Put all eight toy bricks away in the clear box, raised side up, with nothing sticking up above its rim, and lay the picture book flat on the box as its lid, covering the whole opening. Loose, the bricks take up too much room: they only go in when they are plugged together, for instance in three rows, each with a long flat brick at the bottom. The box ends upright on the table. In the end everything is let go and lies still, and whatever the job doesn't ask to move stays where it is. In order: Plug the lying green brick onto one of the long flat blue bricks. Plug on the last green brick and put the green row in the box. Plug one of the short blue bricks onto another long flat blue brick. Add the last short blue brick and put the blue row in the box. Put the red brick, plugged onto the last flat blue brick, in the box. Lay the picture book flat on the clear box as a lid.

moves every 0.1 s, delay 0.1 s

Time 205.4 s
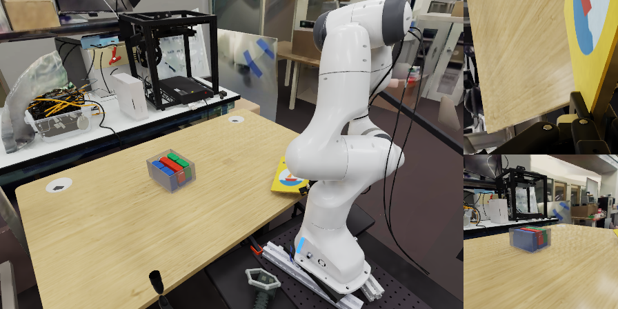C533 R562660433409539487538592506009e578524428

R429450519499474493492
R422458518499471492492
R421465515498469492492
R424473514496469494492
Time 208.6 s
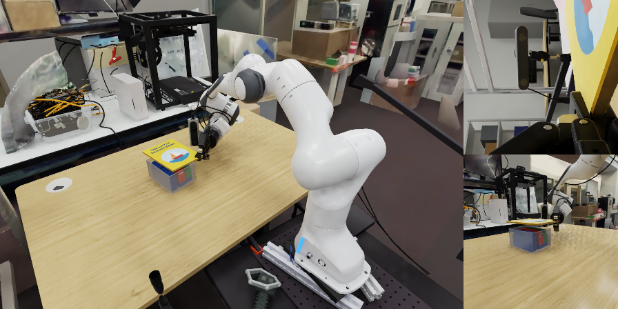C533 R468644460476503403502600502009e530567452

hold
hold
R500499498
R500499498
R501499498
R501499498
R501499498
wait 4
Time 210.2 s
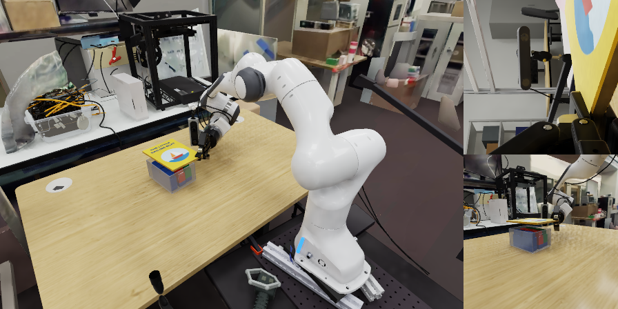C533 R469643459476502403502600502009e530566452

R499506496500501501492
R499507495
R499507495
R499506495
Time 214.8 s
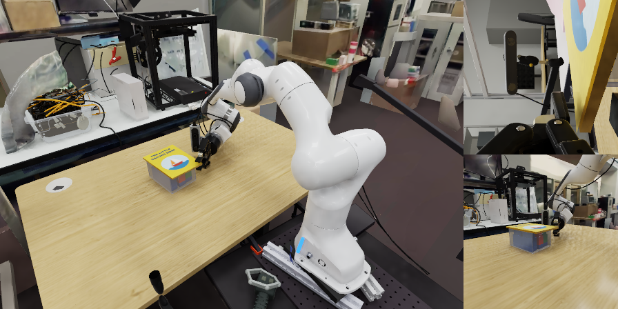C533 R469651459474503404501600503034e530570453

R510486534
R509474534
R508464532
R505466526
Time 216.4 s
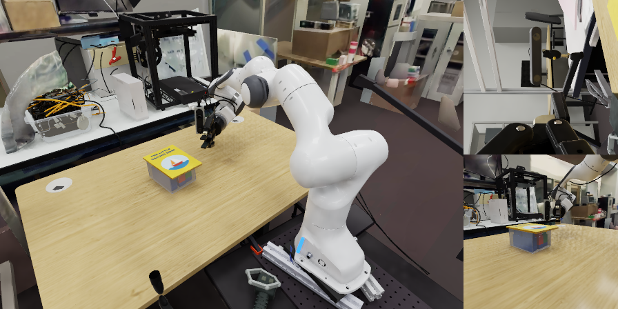C533 R472636474474501403501600501034e535574457

hold
hold
hold
hold
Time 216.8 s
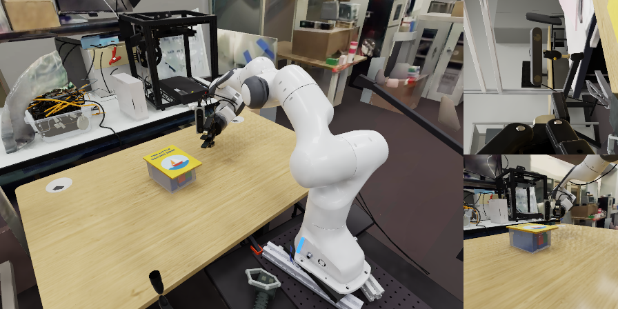C533 R473636475474501403500600501034e535574457

hold
hold
hold
hold
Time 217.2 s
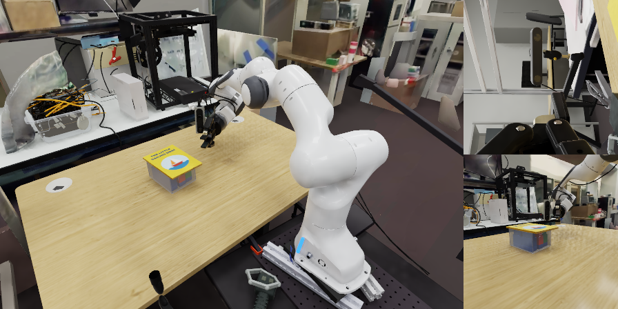C533 R472636475474501403500600501034e535574457

hold
hold
hold
hold
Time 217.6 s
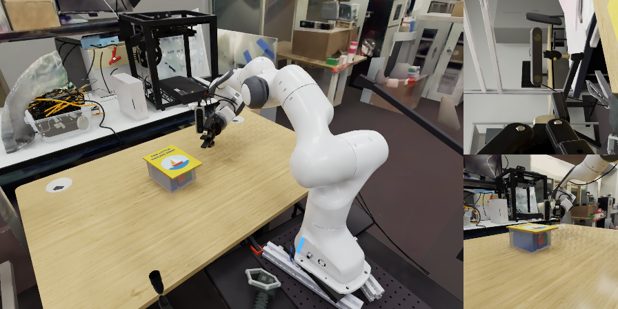C533 R472636475474501403500600501034e535574457

hold
hold
hold
hold
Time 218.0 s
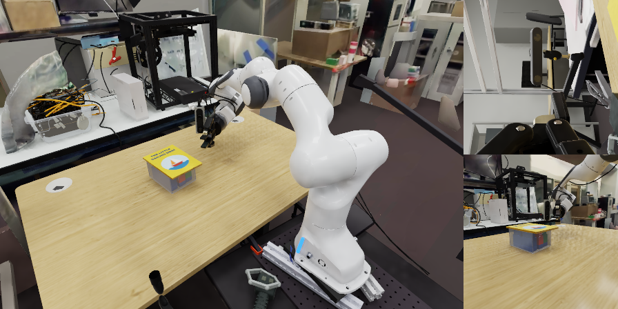C533 R472636475474501403500600501034e535574457

done
